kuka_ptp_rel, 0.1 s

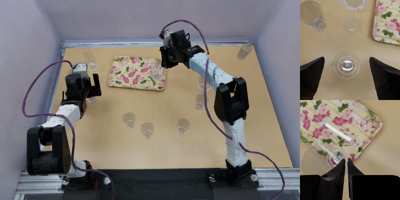R joints 25 127 113 -30 -11 1, 514 -32 138, 55 47 -69, 52 -84 -15, 5. L joints 2 82 42 11 -1 0, 404 324 115, 86 5 -50, 6 -100 0, 83. Camera -160 36 972, 49 0 -87, -2 -100 -1

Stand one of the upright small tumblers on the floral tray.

R: PTP_REL {A1 0.05, A2 0.11, A3 -0.35, A4 0.48, A5 0.03, A6 0.03}
R: GRIP(0.0)
